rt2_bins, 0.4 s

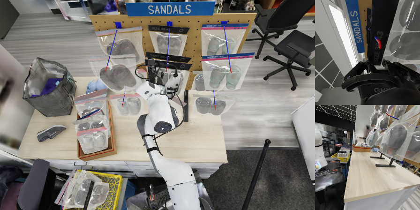R 605 -140 792, 98 -19 -2, 0 10 -99, 43. Camera 10 -1 1447, 48 -12 -87, -35 -94 -6

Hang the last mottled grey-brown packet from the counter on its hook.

0 140 122 128 128 128 128 245
